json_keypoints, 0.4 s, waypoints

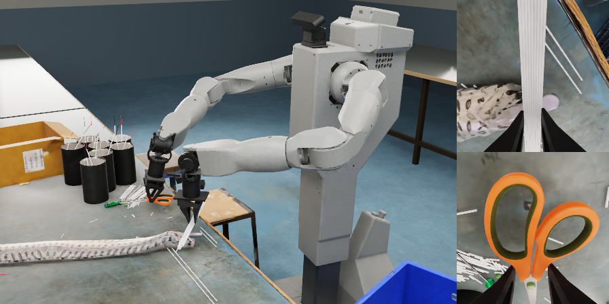R 715 -55 54, 22 -3 -98, 14 99 0, 34. L 640 221 82, -1 -1 -100, -86 52 1, 17. Base. Camera 1079 1699 878, -33 -88 -34, -93 36 0
{"right": {"points": [689.2, -52.0, 170.8, 711.5, -82.3, 53.7, 718.8, -28.7, 53.7]}, "left": {"points": [641.9, 221.6, 202.2, 624.4, 230.3, 82.3, 656.5, 211.0, 82.1]}, "base": [0.0, 0.0, 0.000]}

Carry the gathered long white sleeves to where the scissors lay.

{"right": {"points": [663.3, -110.3, 170.3, 679.5, -131.7, 53.0, 690.0, -114.7, 53.0]}, "left": {"points": [694.4, 148.0, 204.3, 683.4, 161.7, 84.5, 702.2, 134.2, 84.2]}}
